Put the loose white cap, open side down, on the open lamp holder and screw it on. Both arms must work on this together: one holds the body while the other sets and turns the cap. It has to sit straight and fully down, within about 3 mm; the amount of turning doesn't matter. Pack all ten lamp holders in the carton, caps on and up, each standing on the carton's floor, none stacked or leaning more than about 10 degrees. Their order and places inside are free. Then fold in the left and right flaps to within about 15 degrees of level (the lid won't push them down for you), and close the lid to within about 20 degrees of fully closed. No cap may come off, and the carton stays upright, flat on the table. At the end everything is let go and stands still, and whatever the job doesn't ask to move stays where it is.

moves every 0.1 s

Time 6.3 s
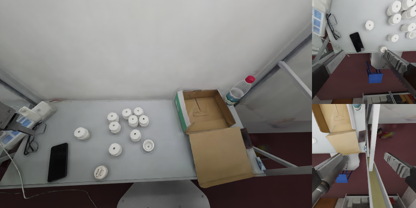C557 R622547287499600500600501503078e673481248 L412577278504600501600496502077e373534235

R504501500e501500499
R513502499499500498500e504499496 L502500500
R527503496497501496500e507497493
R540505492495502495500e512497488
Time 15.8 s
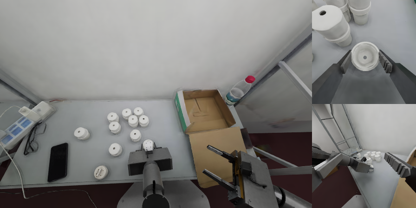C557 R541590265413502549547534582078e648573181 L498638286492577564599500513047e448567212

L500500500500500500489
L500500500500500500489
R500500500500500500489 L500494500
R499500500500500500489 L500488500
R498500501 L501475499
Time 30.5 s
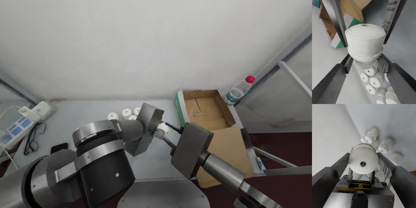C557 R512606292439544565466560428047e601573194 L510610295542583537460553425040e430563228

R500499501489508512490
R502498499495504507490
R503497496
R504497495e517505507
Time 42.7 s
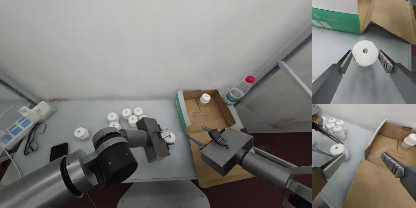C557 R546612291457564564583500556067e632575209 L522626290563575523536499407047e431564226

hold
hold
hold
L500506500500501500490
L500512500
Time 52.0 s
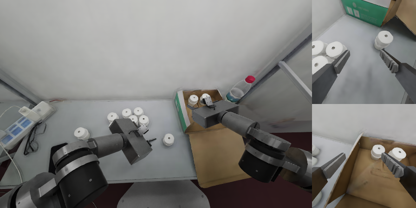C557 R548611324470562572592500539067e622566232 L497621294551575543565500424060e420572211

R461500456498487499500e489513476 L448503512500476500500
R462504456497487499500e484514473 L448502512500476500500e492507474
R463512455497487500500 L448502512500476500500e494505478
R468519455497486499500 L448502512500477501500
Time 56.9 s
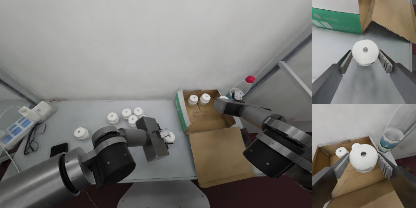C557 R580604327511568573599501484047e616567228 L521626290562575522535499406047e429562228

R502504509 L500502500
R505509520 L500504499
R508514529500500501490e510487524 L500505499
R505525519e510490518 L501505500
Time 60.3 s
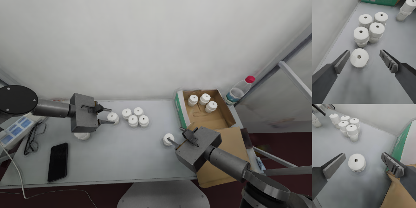C557 R524620291448564557575502567067e618573215 L454623314562574525538500407059e394551234

R491508485500494500500e496504485 L485499507
R495504493500497500500e494503487 L493499503
R498501497
hold
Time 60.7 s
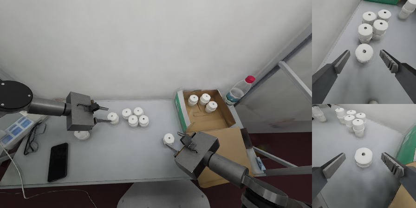C557 R523623288446564554572501570067e618574212 L451623315562574525538499408059e393550235

hold
R497503503 L502504501
R495507505 L503507503
R494512506 L505513503
R494518506501500499500e484499496 L506518503
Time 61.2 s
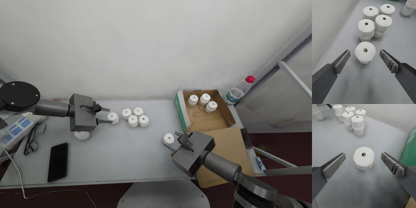C557 R521627290446564555572501570067e615573212 L452628316562575525538500407059e397550237

R496515505e486499495 L506514502
R497511502 L504509501
R498505501500500500470 L502504500499500500477
R499500500500500500470 L501500500499500500477
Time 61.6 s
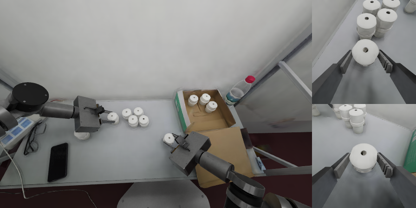C557 R520631291447564555572500570047e611573211 L454631316562575524538499407047e401549239

R500500500500500500491 L500499501500500500489
R500500500500500500491 L500500500500500500489
R500500500500500500491 L500500500500500500489
R500497500 L500494500
R500493500 L500488500
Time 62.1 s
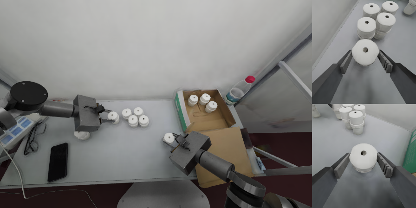C557 R520630291447564555572500569047e611573211 L454630316562574524538499408047e400549239

R502485501 L500475500
R503478502500500501490 L499463500
R509471506500505501490 L508465495
R515466509500510500490 L518469491
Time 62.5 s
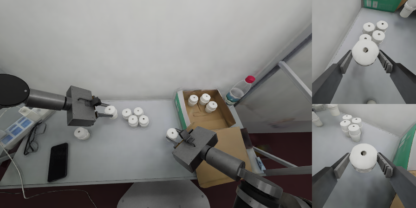C557 R522621293448564557574501567047e614573212 L455616316562575525539499408047e392548237

R519463512500512500490 L533484484
R522461514500513500490 L544498480501501500490
R528467517500515500490 L549502477
R532473521500516500490 L549500478500502500490
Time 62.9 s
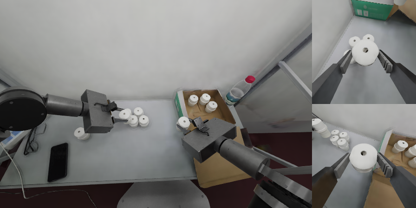C557 R533604300463564567588501548047e610573211 L476612308562575525538499407047e397554234

R537487524500515500490 L549500478
R540499526500514500490 L549500479
R541503527500513500490e513498515 L549503478
R541503527500513500490e516497519 L549505478
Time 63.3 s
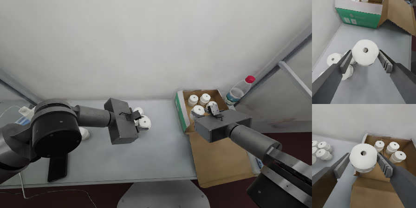C557 R550602313477564574596502528047e611572214 L498613300562575524537499407047e410559232

R540503525500512499490 L546515480500502500490
R536503523500512499490 L544524481
R528503519500510500490 L539524483e537510485
R522501514500507500490e515495517 L535522484e534507486
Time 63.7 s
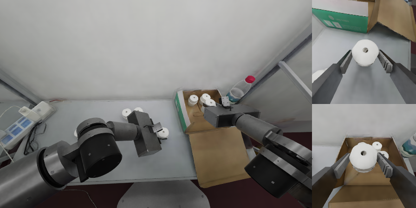C557 R564604322490564576599502512047e614571219 L516622293562575523536499407047e425563229

R514500509500504500490e517495518 L524515489
R510500507500502499490 L514508494
R504501503 L507504497
L502501499
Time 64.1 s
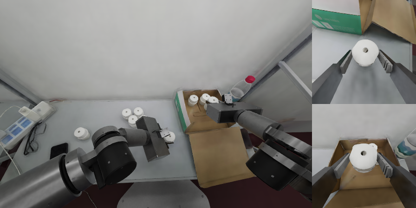C557 R567604325493564576600501509047e618570223 L522626290563575523535499406047e430563227

hold
hold
R500501505
R499503510 L500501500
R497508520 L500503500500501500490
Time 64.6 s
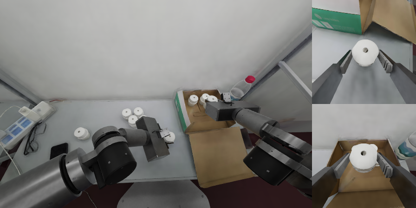C557 R567606328493564576600500508047e617568226 L521626290562575523535499406047e430563227

R495513529501501500490e499485528 L500505500
R497524520e502488521 L500506500
R499534509 L500506500
R500536503 L500505500
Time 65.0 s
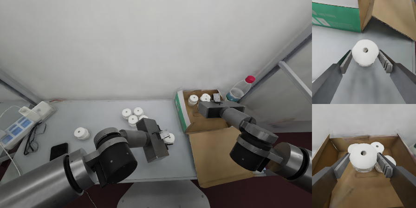C557 R566618335494564576600501507047e616565232 L521629290563575522535499406047e431563227

R500534501 L500503500
R499525501 L500503500
R499516500e500496507 L500504500
R500511500e502496507 L500503500
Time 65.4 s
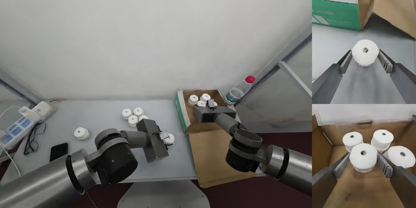C557 R565627335494564577600502507047e614564233 L521631290563575522535499406047e431563227

R500509500 L500502500
R500505500500500500514 L500500500501501500514
R499500501500500500509 L501500500500501500512
L500500500
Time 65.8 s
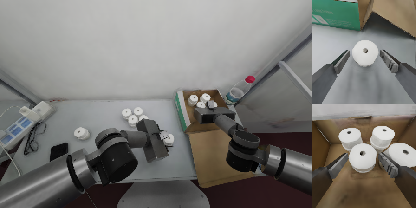C557 R566630335494564577600501507056e614563234 L521631290563575522534499406060e431563227

hold
hold
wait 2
R501494498 L498494499
R500488496 L496488498
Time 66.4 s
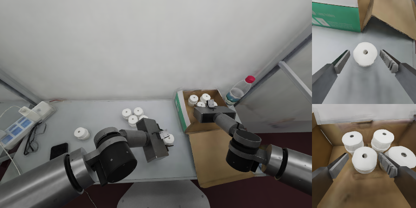C557 R565627335494563577600501507055e614564234 L521629290563575522534499406059e429563227

R495478493 L486481498
R495470490 L477474498
R481479491 L462486502
R467491492 L449499505e462506491
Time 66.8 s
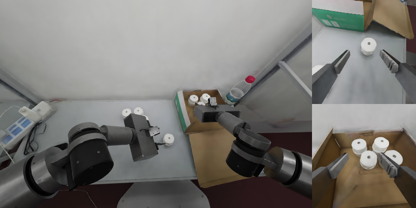C557 R562619331495564577600501506055e615565232 L512620290563574522534499406059e420564226

R466495494 L445502506500499500500e460504490
R472498495 L446502506
R475499495 L445502506
R475500495 L446502506500499500500
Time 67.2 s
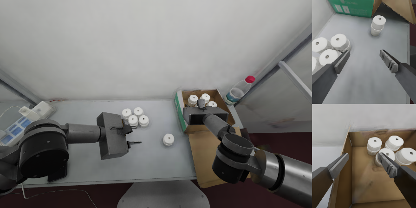C557 R550618328494564576600501506055e604562232 L487621291563574522534499406059e402564222

R478501493500499500500 L446502506
R482501491500498500500 L445501506500499501500
R483492484499491500500 L445501507
R482481477499485499500 L446501507499499500500
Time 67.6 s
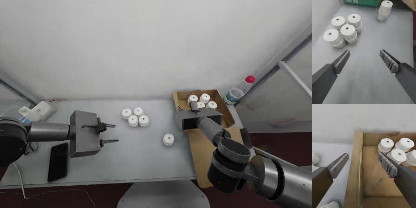C557 R538614322486564576598501518055e603563230 L461622293563575523535499406059e385558219

R482495465499481500512 L446501507
R478508456499477500512 L445501506500498500500
R478515453499477500500 L446501506
R478517454499477500500e517515473 L446501506
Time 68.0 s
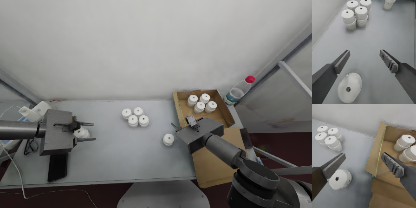C557 R530617303462565566587500550067e614569223 L437622295562574524536500407059e374552217

R481518458499480499500e509513472 L451501505
R481515462498483501500 L457500506
R488510474499488500500 L470499504
R494506485500493500500e499504487 L482499503
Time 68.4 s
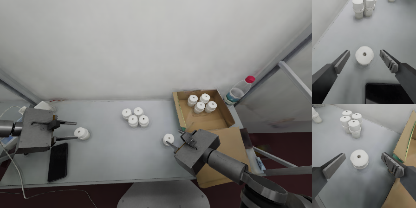C557 R524622289448566555573500568067e619573217 L420623296562575524536499407059e370548217

R496503493500496500500e494504487 L492500501
R499502498
hold
hold
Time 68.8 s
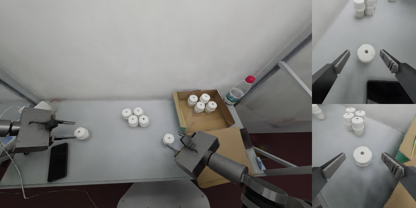C557 R523623288447566554571500570067e618573214 L419622296562575524537499407059e370548217

hold
R497502502 L502504500500499500500
R493505504 L504507499500498500500
R492512505e483499495 L505514499
R493518506e481499494 L506519500
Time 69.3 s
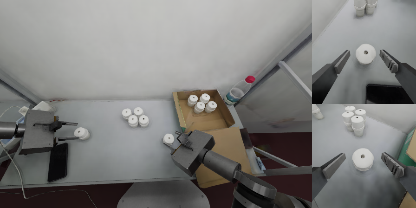C557 R520627290447566554571500570067e614573213 L421627296562575525538499408059e372550217

R494515504 L505515501
R497510503 L503510501
R499505501499501500470 L501505501500500500477
R500501500499501500470 L500501500500500500477
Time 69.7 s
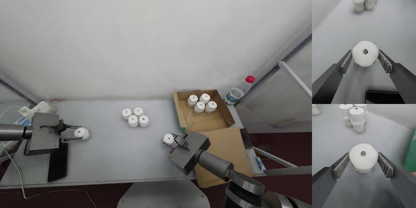C557 R519631290447566553572501570048e611573213 L422631296562575525538499408047e375551218

R500500500500500500490 L500500500500500500490
R500500500500500500490 L500500500500500500490
R500500500500500500490 L500500500500500500490
R500498500 L500494500
R500496500 L500488500
R500491500 L511482499
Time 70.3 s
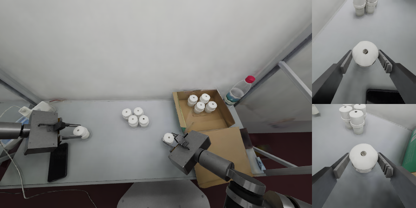C557 R519629291447566554572501569048e611573213 L423626297562574525538499408047e374551217

R500486500 L523478497500501500490
R502481502500501500490 L538487495
R504477503501503500490 L549498495
R507473506501506500490 L553500494
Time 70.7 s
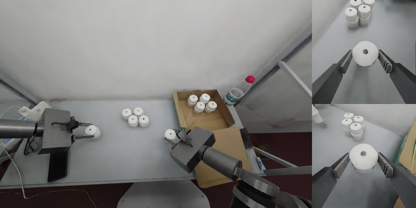C557 R521620292449566556575501567048e611573213 L441622295562575525538499407047e376553217

R509470508500509500490 L552500494500502500490
R513469511499511500490 L553500495
R515470514499512500490 L554500495
R521480520500513500490 L553499495
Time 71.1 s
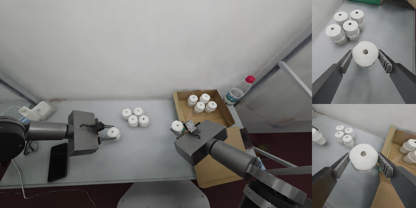C557 R526608298459566563585501553048e607572213 L464623294562575523537498407047e387559220

R525488524500513500490 L553499495
R527495525500512500490 L553499494
R528500526500511500490 L554499494
R527502525500510499490e510496519 L554500495
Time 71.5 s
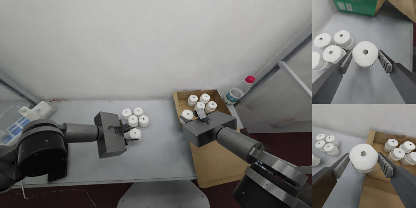C557 R537606308470566569592501539048e606571215 L485622293562575524537499407047e401563223

R526502524500510500490e513495522 L553499495
R524502522501508499490 L553499495501501500490
R519501518501507500490 L554499495
R515500514500506500490 L548503495
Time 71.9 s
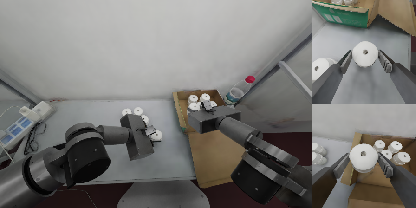C557 R547607318480566572597501525048e609569222 L510623291562575523536499407047e420565225

R512500511500505500490e508495515 L543508496
R508501508500503500490e511495515 L529507497
R506501505 L517504498
R502500502 L508502500
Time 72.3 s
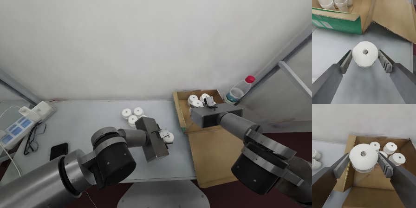C557 R550607322483566573598501521048e611567226 L521626290562575523536499407047e430564226

L502500500
hold
hold
R499500506 L500501500
R499501511 L500502500500501500490
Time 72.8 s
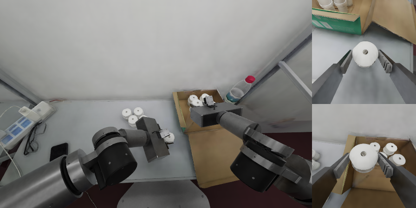C557 R550607323484566573598500522048e611566228 L522626290562575523536499407047e431564226

R497502523500501500490 L500503499
R494503534 L500504499
R496518524e497483524 L500506499
R498532512e500489515 L500507499499501500490
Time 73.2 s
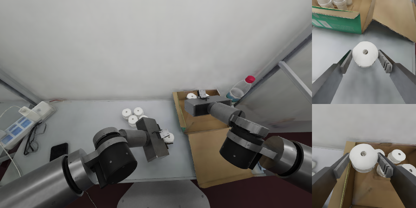C557 R547613334484566573598502520048e607560236 L521628290563575522535499406047e431563226

R500536505 L500505499
R499534502 L500503500
R499527500 L500504500
R499518500 L500504500
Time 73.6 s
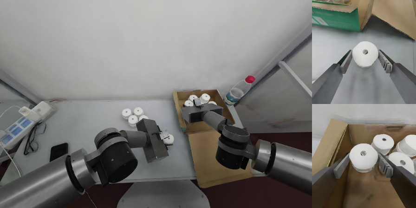C557 R548627334484566573598501520048e605558237 L521630290563575522534498406047e431563227

R500512500 L500502500
R500509500 L500502500
R500505500500500500514 L500502500500500500514
R499500500500500500509 L500501500500500500513
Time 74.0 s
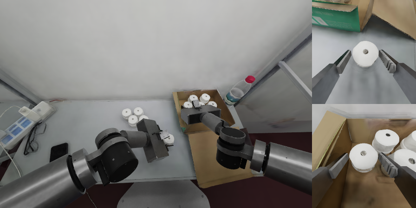C557 R548630335484566573598501520056e604557238 L522631290563575522534498406054e432563227

hold
hold
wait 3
R500495499 L499497500
R501489497 L498493499
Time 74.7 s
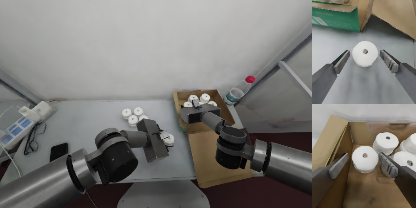C557 R547628335484566574598501521056e604558238 L522631290563575521534498406060e432563227

R502478493 L495487498
R503469490e517510493 L492482498
R496467483500494501511e524511493 L485483504
R491467477500487500511 L479486511500498501500
